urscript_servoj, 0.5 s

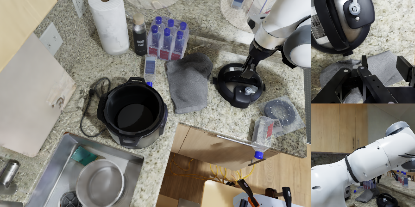R joints -42 66 87 -111 -66 102 -14, 275 -530 392, 2 0 -100, 17 99 0, 50. Camera 485 -5 1014, 11 -44 -89, -96 -27 1
servoj([-0.7328, 1.1592, 1.5216, -1.9290, -1.1586, 1.7826, -0.2363])
rq_move(110)

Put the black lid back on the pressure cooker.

servoj([-0.6169, 1.2868, 1.3935, -1.6034, -1.2531, 1.7433, -0.8009])
rq_move(109)
